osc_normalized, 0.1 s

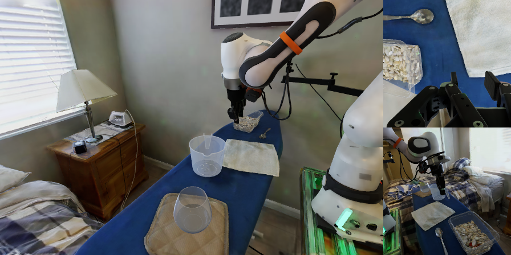R 381 -181 139, -5 -38 -92, 15 91 -38, 41. Camera 212 596 438, 42 -81 -41, -89 -46 0

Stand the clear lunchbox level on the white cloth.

[0.006, -0.143, -0.015, -0.005, 0.001, 0.001, 0.07]
